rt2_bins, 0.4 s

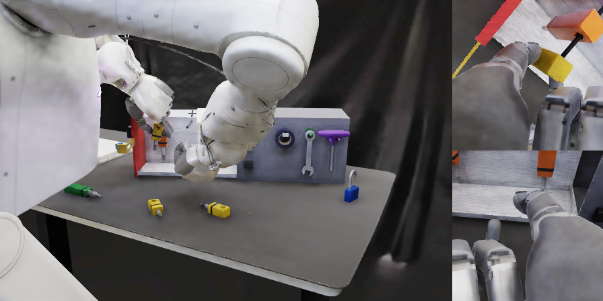R 412 -160 84, 79 62 1, 43 -55 72, 28, tips -44 -81 196, -41 -116 195, -23 -77 97, -3 -80 91, 15 -86 82. L 429 -22 122, 55 36 -76, 41 -90 -14, 22, tips -41 84 196, -41 114 196, -20 77 100, 0 78 93, 19 82 85. Camera -416 -695 397, 84 46 -29, 48 -87 0

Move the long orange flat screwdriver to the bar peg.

0 128 128 128 128 128 128 183 128 128 128 128 128 128 128 128 128 128 128 128 128 128 128 132 130 128 128 128 136 255 128 128 128 128 128 128 128 128 128 128 128 128 128 128 128
